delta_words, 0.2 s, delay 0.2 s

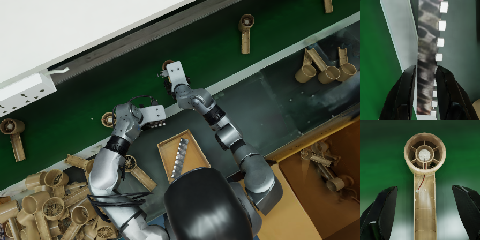R -15 747 344, -23 67 70, 95 0 31, 56. L -111 759 170, 21 98 2, 24 -3 -97, 20. Camera 819, 1 97 24, 100 -1 0

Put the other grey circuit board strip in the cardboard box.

R open 1 L right 54 up 38 near 47 tipaway 1 cw 36 tipleft 1 close 20
